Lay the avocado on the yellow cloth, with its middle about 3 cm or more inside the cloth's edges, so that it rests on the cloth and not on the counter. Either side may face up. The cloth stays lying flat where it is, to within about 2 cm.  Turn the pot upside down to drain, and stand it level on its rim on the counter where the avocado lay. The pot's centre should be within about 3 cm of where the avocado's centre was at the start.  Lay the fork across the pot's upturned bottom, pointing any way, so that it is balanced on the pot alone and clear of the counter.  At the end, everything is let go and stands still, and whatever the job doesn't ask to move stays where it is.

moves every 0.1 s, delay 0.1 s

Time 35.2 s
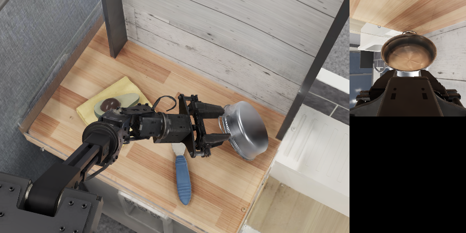C567 R517687327588543518520500402034

R481519499499499508490
R481520499498498510490
R482524497497498512490
R486526495496499513490
R491525494496499512490
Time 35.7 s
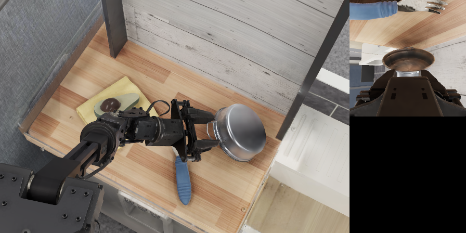C567 R512694327582554518519504402034

R495522494497499510490
R496519494497499508490
R499511495498500505490
R499509497498501504490
R499509498498501504490
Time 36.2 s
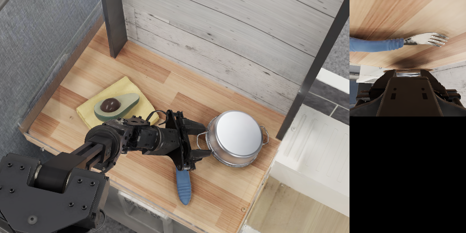C567 R510703326574565518522502402034

R499511497498500505490
R499510498499500505490
R500506499
R499506500499501503490
R499507502499501504490
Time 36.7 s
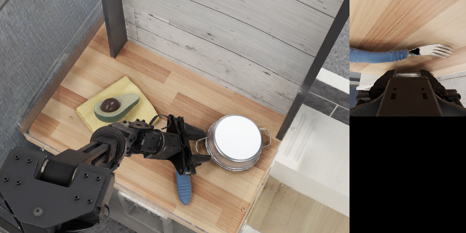C567 R510707325570570517522501402034

R499505502
R499504501
R499502500
hold
hold
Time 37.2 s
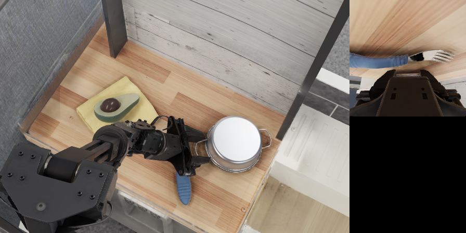C567 R509708324568572515521501402033

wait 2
R500501501500500500514
R500500500500500500513
R500500500500500500510
R500498501
R500498501
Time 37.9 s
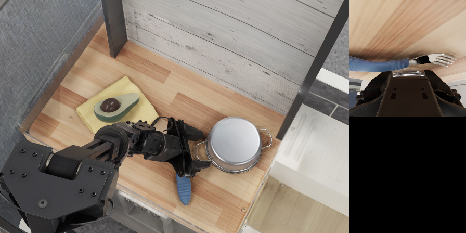C567 R509709324567573514521500402045

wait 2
R493488499
R486478498
R488477498504503503500
R490482498507506506500
R496489498509510508495
